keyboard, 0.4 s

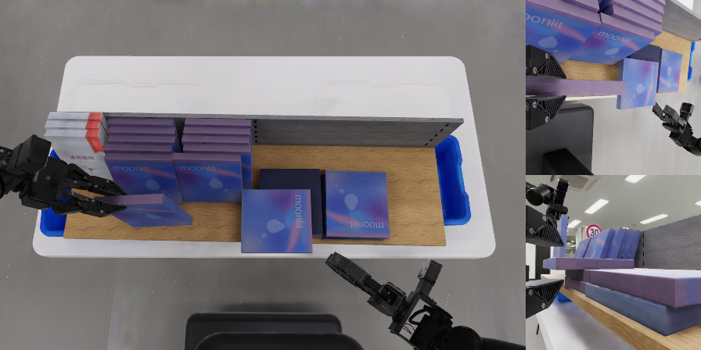R 152 862 77, -80 0 60, 0 100 0, 39. L -281 723 175, 72 69 -9, -2 -11 -99, 18. Camera 1002, 0 95 30, 100 0 0

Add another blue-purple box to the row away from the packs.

R> x1 L> a8 f9 w2 k1 j1 x18
